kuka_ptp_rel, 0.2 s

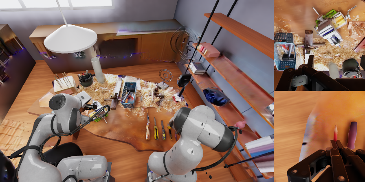R joints -20 6 -15 -161 10 168 -45, 297 -463 34, 1 0 -100, 1 100 0, 6. L joints 4 -63 6 -162 3 126 5, 343 290 397, 47 0 -88, -1 100 0, 89. Camera -96 -28 1114, 64 -2 -76, 1 -100 3

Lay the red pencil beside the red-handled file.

R: PTP_REL {A1 -0.90, A2 0.89, A3 1.07, A4 0.22, A5 0.75, A6 0.66, A7 -0.62}
R: GRIP(0.0)
L: GRIP(88.8)
